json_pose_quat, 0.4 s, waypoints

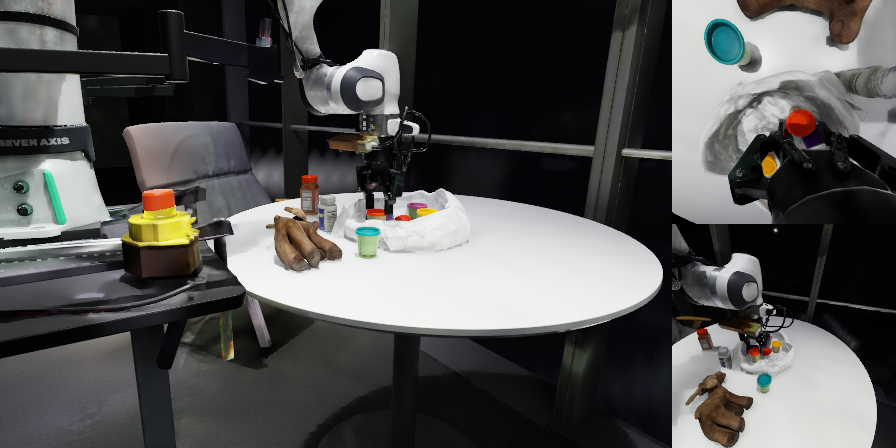R 625 114 62, 2 0 -100, -17 99 0, 60. Camera 95 -754 296, 42 87 -26, 90 -43 0
{"arm": {"position": [0.625, 0.114, 0.062], "rotation": [0.011, -0.084, 0.996, -0.001], "gripper": 0.060}}

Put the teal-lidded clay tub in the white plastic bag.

{"arm": {"position": [0.585, 0.070, 0.121], "rotation": [0.000, -0.120, 0.993, -0.003], "gripper": 0.084}}
